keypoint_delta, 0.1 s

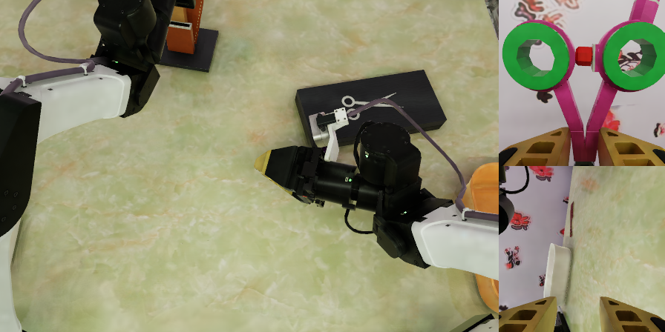R 46 590 273, -89 30 34, 36 92 14, 29. L -99 451 576, 17 -18 97, 98 0 -18, 18. Camera 707, 3 91 42, 100 -4 0

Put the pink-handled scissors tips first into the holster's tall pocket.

R500500500498496499502504501 L494516500484503503520503497
